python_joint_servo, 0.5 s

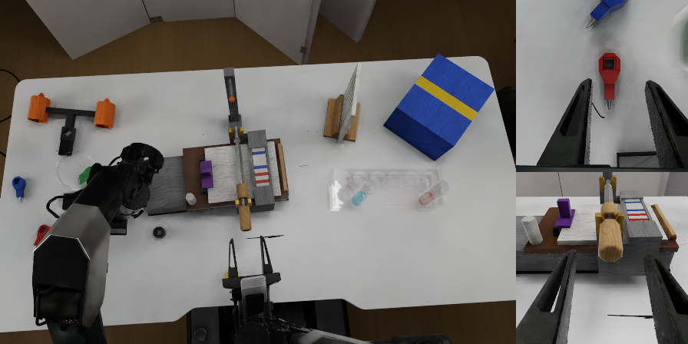R joints 75 134 -49 -80 -73 7, 259 43 119, 100 5 0, 5 -100 -4, 50. L joints -14 129 -91 63 33 -106, 345 341 60, 1 56 -83, 100 0 1, 45. Camera 159 29 895, 30 -2 -95, -6 -100 0
right.servo_j([1.311, 2.339, -0.860, -1.389, -1.270, 0.125])
right.gripper.move(0.050)
left.servo_j([-0.239, 2.245, -1.592, 1.097, 0.572, -1.856])
left.gripper.move(0.045)

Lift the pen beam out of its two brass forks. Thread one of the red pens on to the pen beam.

right.servo_j([1.311, 2.339, -0.858, -1.392, -1.275, 0.125])
right.gripper.move(0.051)
left.servo_j([-0.226, 2.238, -1.592, 1.116, 0.590, -1.854])
left.gripper.move(0.044)
